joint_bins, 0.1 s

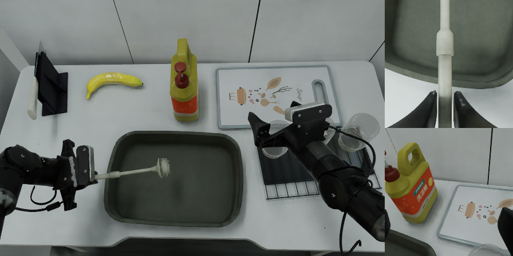R joints 29 73 -38 16 -9 -6, 349 -137 255, 85 39 -35, 36 -92 -16, 98. L joints 18 74 -42 -28 59 114, 234 285 140, 22 -34 -92, -97 -17 -17, 15. Camera -5 0 869, 46 6 -89, 3 -100 -5

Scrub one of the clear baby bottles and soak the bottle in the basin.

129 128 140 133 112 127 255 128 128 128 128 128 128 0
